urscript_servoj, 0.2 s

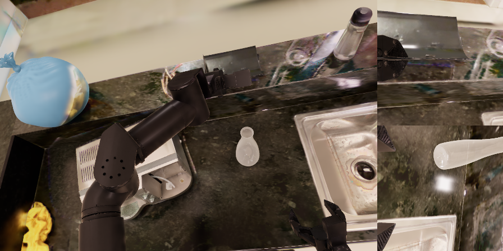R joints 59 -11 -4 -142 -6 22 2, 263 -237 121, 80 10 -59, 14 -99 3, 103. L joints 84 173 73 -58 36 32 -26, 705 -47 277, 56 -30 -77, -81 1 -59, 3. Camera 148 -28 1048, 45 16 -88, -8 -97 -22
servoj([1.0304, -0.1965, -0.0683, -2.4737, -0.1078, 0.3921, 0.0423]) # right
rq_move(0) # right
servoj([1.4625, 3.0186, 1.2741, -1.0167, 0.6307, 0.5630, -0.4530]) # left
rq_move(248) # left

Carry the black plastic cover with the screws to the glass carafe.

servoj([1.5537, 3.1216, 1.2530, -0.7782, 0.5781, 0.4519, -0.4694]) # left
rq_move(255) # left
